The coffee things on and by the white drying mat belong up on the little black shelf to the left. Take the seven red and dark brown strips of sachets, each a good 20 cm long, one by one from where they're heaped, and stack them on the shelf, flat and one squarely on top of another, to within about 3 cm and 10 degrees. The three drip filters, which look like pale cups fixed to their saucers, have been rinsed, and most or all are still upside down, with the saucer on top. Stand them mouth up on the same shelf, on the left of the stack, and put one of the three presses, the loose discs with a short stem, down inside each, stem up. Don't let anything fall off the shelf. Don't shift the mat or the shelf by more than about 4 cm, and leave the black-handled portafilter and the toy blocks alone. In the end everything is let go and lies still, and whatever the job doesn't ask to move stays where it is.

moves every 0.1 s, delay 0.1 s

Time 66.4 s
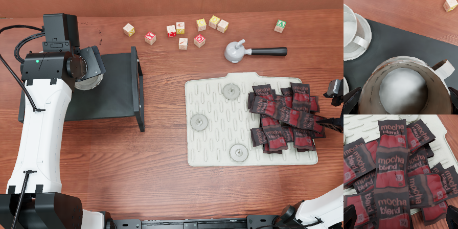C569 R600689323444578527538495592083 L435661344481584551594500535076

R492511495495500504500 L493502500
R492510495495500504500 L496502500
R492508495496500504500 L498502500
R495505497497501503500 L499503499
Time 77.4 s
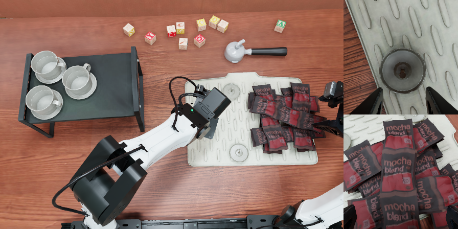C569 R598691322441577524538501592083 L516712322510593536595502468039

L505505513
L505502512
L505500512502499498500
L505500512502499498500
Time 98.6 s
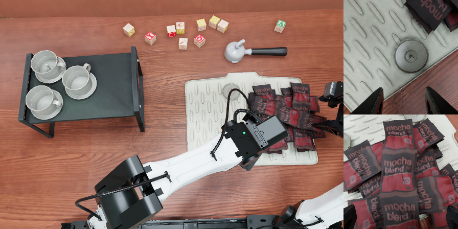C569 R598691322441577524538501592083 L541698298515596523579502439038

L509517499
L507515499
L506513498
L506513498
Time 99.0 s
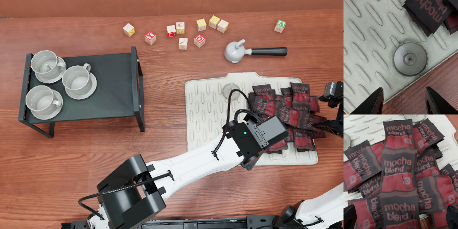C569 R598691322441577524538501592083 L542699298515596523579502439038

L506513498
L506513498
L506510498
L506503499
L505498501
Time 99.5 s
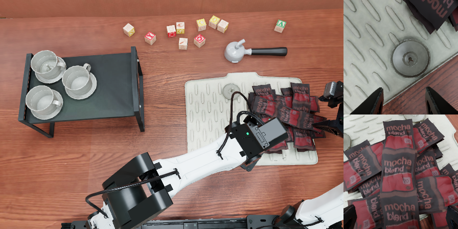C569 R598691322441577524538501592083 L542704297513597521579503439038

L504497501
hold
hold
hold
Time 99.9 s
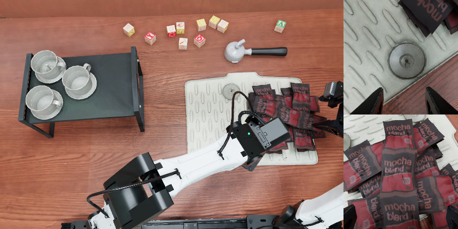C569 R598691322441577524538501592083 L543703297514597522579502439038

L503506502
L506513504
L508521506
L506524506
L505522506
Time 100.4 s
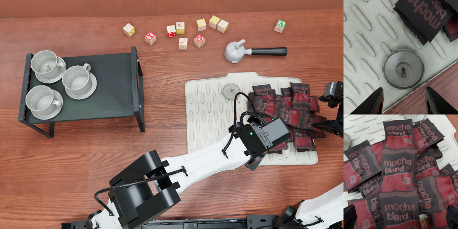C569 R598691322441577524538501592083 L546708299515596522579502439038

L503516506
L501512506
L500510505
L499510505
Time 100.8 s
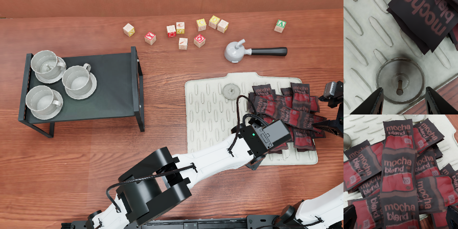C569 R598691322441577524538501592083 L548713300515596522579502439038

L498511504
L497512504
L496513504
L496511504
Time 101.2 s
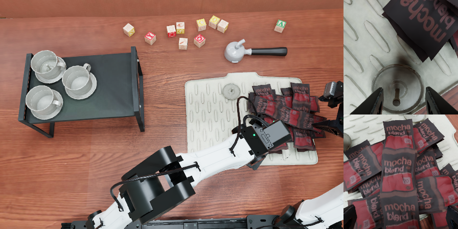C569 R598691322441577524538501592083 L550716301515596522579501439038

L495508502
L494506502
L494505502
L494505501
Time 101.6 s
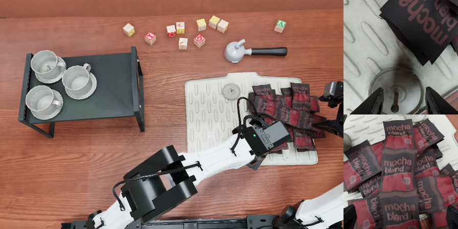C569 R598691322441577524538501592083 L550716301515596522579501439038

L494505501
L494505501
L494505501
L494505501
L495504501
L497503500
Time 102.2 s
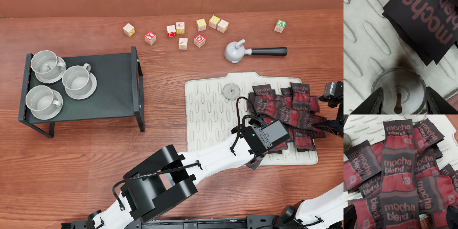C569 R598691322441577524538501592083 L549717301515596522579502439038

L499502499
hold
hold
hold
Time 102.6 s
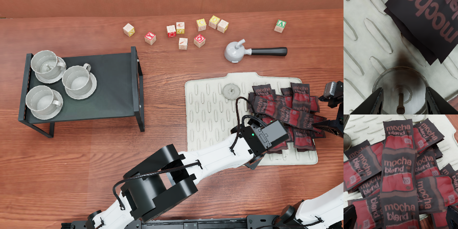C569 R598691322441577524538501592083 L548717301514597522579502439038

hold
L500499500500501500462
L500499500500501500462
L500500500500501500488
L500500500500500500495
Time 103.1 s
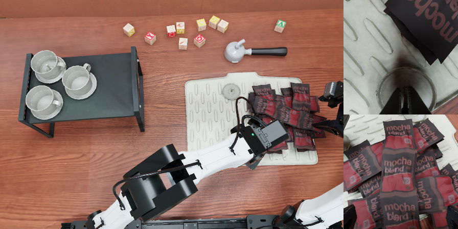C569 R598691322441577524538501592083 L548717301514597522579502438006

L500499500500500500495
L500499500500500500495
L503493501501500498495
L506486503502500497495
L507471504502500495495
L509456505503500494495
L510455505503500493495
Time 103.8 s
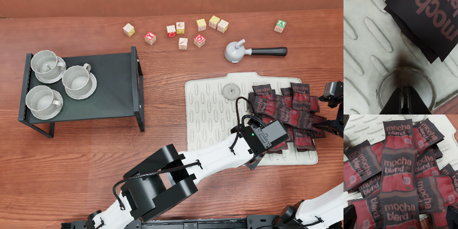C569 R598691322441577524538501592083 L547716300512597520579503438006

L504446509505498492495
L492441510504496493495
L491445511504496493495
L486447513504494492495
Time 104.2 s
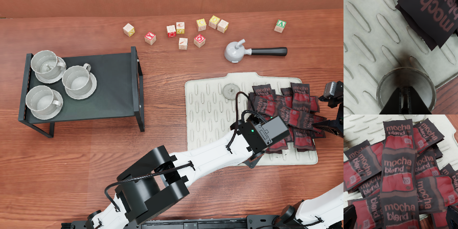C569 R598691322441577524538501592083 L544708301513597521580502440006

L479451512504493493495
L470453510503492495495
L476462507502493496495
L475464506502493496495
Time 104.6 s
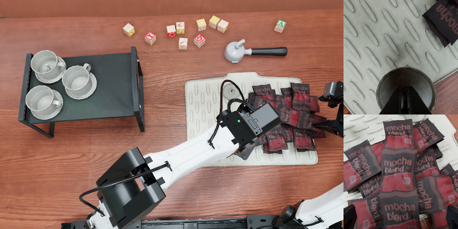C569 R598691322441577524538501592083 L536697305514596523584501445006

L471465506502492497495
L465462507502491497495
L475465507503493496495
L475465506503493496495
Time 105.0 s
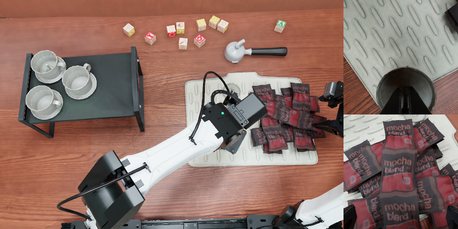C569 R598691322441577524538501592083 L528690307513596524587501451006

L470466504502492497495
L464463506502491498495
L474467506502493497495
L475467506503493496495
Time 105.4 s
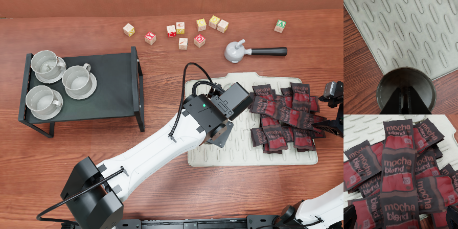C569 R598691322441577524538501592083 L518684308510597524590501457006

L472465506503493496495
L471462506503493496495
L470460507504493496495
L471460508504493496495
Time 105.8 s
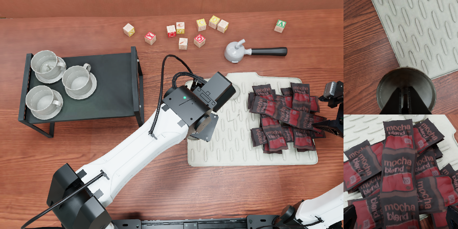C569 R598691322441577524538501592083 L508679309506597523593502464006

L468459510505493495495
L467457510506493495495
L466458509506494495495
L466460509506494496495
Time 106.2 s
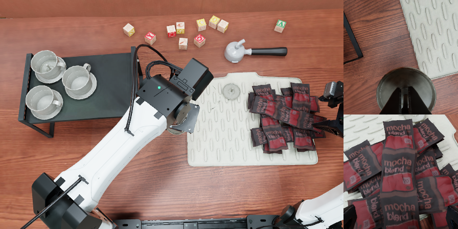C569 R598691322441577524538501592083 L496672312504597523596502473006

L465463509505494496495
L465465508505494496495
L464466508505494496495
L464466507505495497495
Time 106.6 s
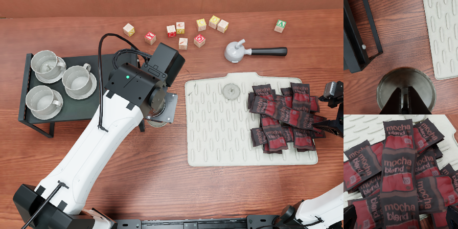C569 R598691322441577524538501592083 L483666315502597522598502483006

L463468507506495497495
L463469506506495497495
L462471505506495498495
L462472506506495498495
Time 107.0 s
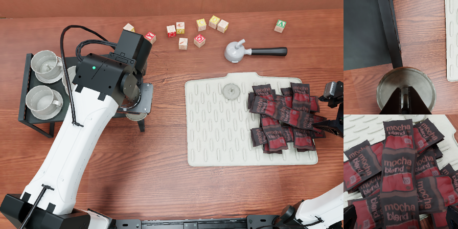C569 R598691322441577524538501592083 L469662318500597522600502492006

L462475506506495498495
L461476506506495498495
L462478505505496499495
L462480505505496499495
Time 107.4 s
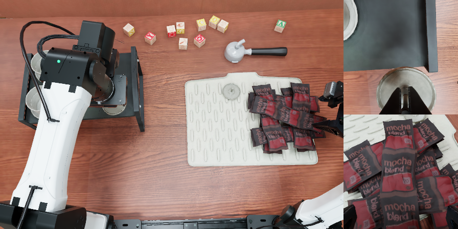C569 R598691322441577524538501592083 L455659320499597523600501501006

L463484506504496499495
L463488507503496500495
L463491508503496500495
L463493508502496500495
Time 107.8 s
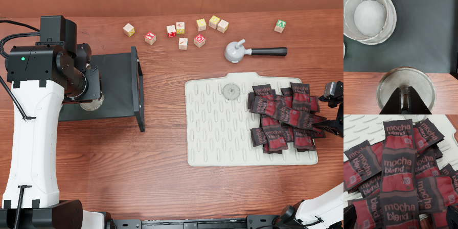C569 R598691322441577524538501592083 L441657322497597524600501509006

L462493508503496500495
L462492509503496500495
L462492510503496500495
L462492511503496500495
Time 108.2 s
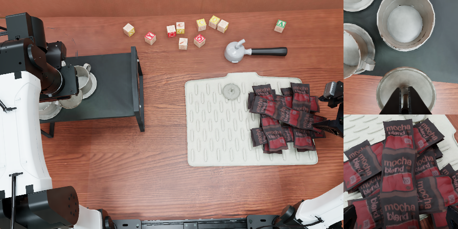C569 R598691322441577524538501592083 L425658325495597523598501518006

L463493509503496500495
L465493508503496501495
L477492506503498501495
L481493505502498500495
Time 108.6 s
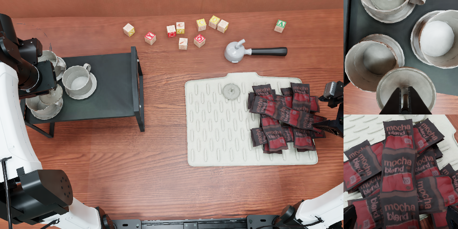C569 R598691322441577524538501592083 L415660327493597522597501523006

L482493505503498500495
L481494505503498500495
L485494504503498501495
L491495504503499501495
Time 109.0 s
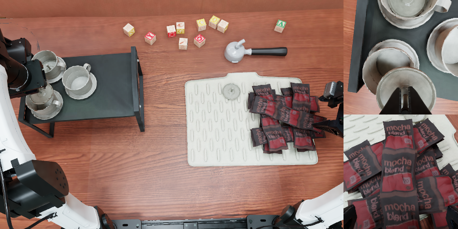C569 R598691322441577524538501592083 L409661328493597521596501526006

L494496504504500501495
L495498504504500501495
L496502501
L498504499
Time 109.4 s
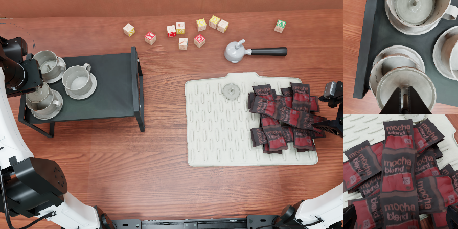C569 R598691322441577524538501592083 L407662329492597523596501527006

L498502499
L499498499
L500495498
L501493499
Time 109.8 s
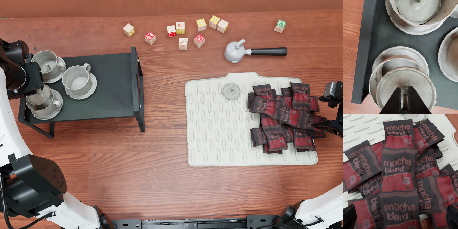C569 R598691322441577524538501592083 L406665329493597522596501527006

L501492499
L501492499
L501492499
L501492498
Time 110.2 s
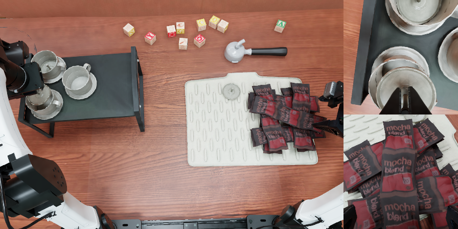C569 R598691322441577524538501592083 L406665329493597522596501526006

L501491498
L501492499
L500495499
L500498500
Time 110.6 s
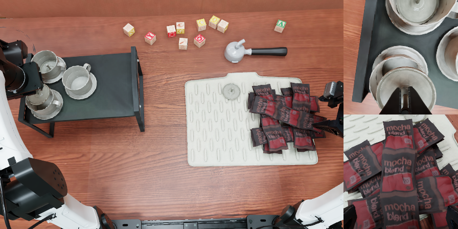C569 R598691322441577524538501592083 L406663329493597524596501526006

hold
hold
L498502500
L497505500
L496508500
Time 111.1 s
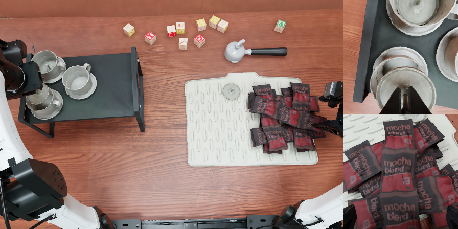C569 R598691322441577524538501592083 L406664329492597525596501527006

L497509499
L497509499
L498507498
L499504498
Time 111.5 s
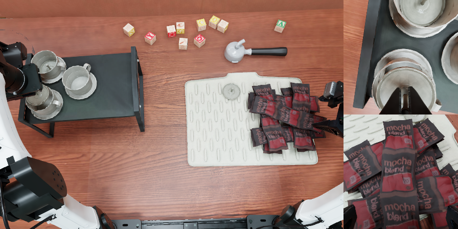C569 R598691322441577524538501592083 L404666329492597524596501527006

hold
hold
hold
hold
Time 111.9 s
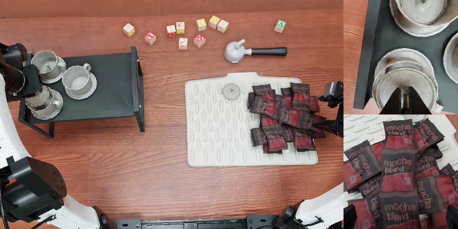C569 R598691322441577524538501592083 L404667329492597524596501526006

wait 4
L500503500
L500506500
L500510500
L500512499
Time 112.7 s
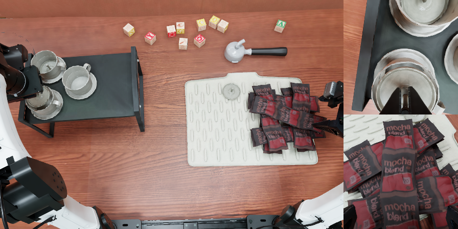C569 R598691322441577524538501592083 L404668329492597525596501526006

L500515499
L500515499
L501514499
L501510499
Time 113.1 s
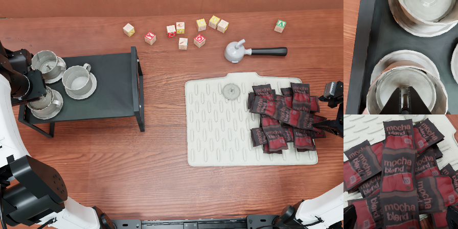C569 R598691322441577524538501592083 L404674329492597524596501527006

L501507499
L500506500
L500507500
L501509499
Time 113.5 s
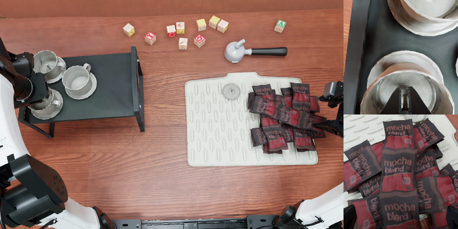C569 R598691322441577524538501592083 L404676329492597525596501527006

L501508499
L501504499
hold
hold
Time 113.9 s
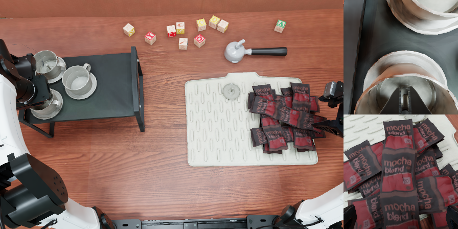C569 R598691322441577524538501592083 L404678328493597524596501527006

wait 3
L500501500500499500514
L500501500499499500507
hold
hold
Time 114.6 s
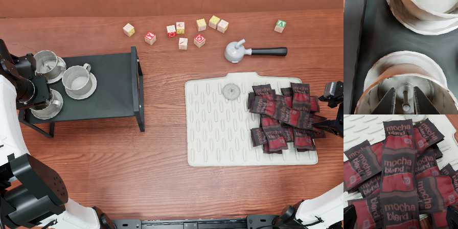C569 R598691322441577524538501592083 L404678328492597524596501527013

hold
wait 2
L498493502500499500500
L497485504501500501500
L499471505503500502500
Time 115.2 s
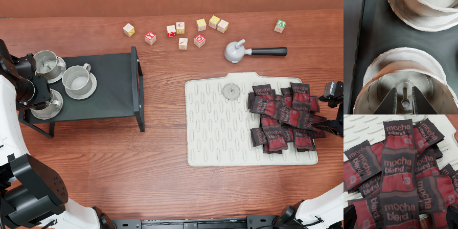C569 R598691322441577524538501592083 L405675328492597524596501527013

L502464503503501501500
L502468502
L509469506506502502500
L519471507507504502500
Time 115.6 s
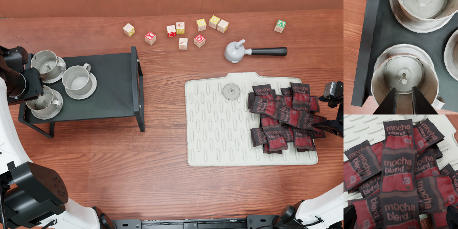C569 R598691322441577524538501592083 L405665328491596527596501527013

L528466506509506502500
L522467505509505503500
L524467505510505503525
L530471505509506502525
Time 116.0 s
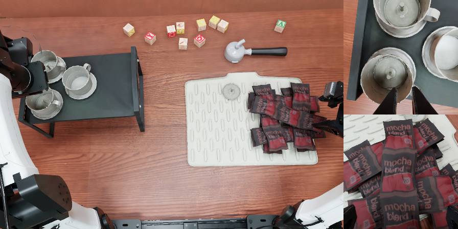C569 R598691322441577524538501592083 L412657329490594534598502522026

L525479505506505501512
L529484505506505501500
L533489505506505501500
L541494506505506501500
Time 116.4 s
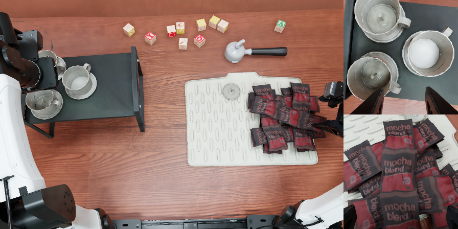C569 R598691322441577524538501592083 L425651332493591542599501513038

L542501504503506501500
L540508504501505501500
L539512504500505501500
L538513504500504502500
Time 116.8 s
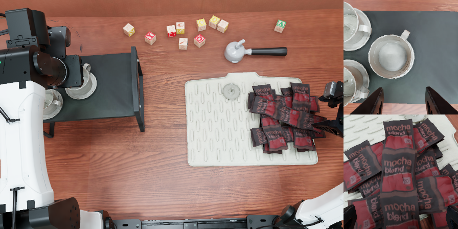C569 R598691322441577524538501592083 L438653333497590544600501505038

L538513504501504502500
L537514503501503502500
L536515503500503502500
L536516503500503502500
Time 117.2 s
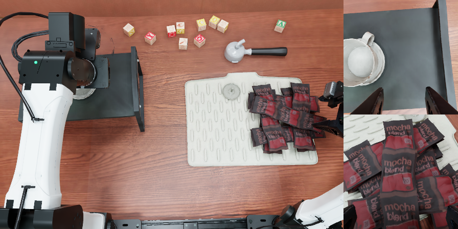C569 R598691322441577524538501592083 L452657335500590545600501497038

L536517504500504502500
L536520504499504502500
L535522505498504502500
L536526506497503502500
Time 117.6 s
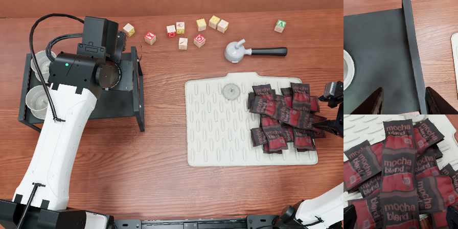C569 R598691322441577524538501592083 L466659336504588547599501490038

L536530507496503502500
L537531506496504503500
L536530506496504503500
L537530506497504503500
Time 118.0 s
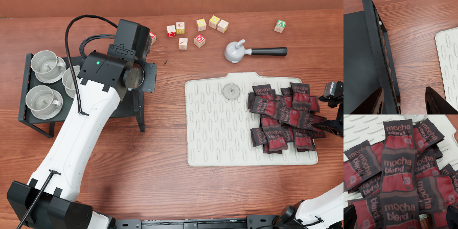C569 R598691322441577524538501592083 L480666338507589544598501482038

L536530507497504503500
L537530506497504503500
L537529507498504503500
L538525508499504502500
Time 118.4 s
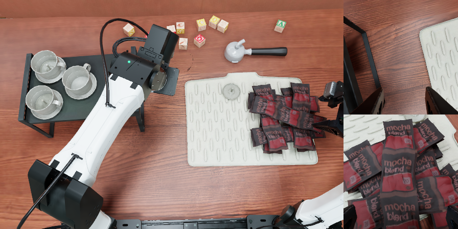C569 R598691322441577524538501592083 L491674339509591541597501477038

L539522509500504502500
L540520510500504501500
L541520511501505501500
L541521510500505501500
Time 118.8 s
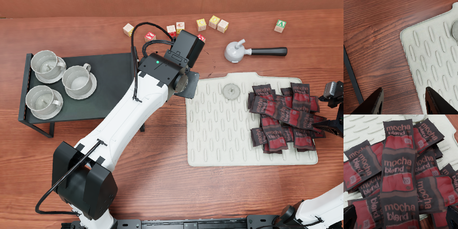C569 R598691322441577524538501592083 L504680340511591539596501470038

L541521510500505502500
L541522510500505501500
L541522509500505501500
L541523509500505501500
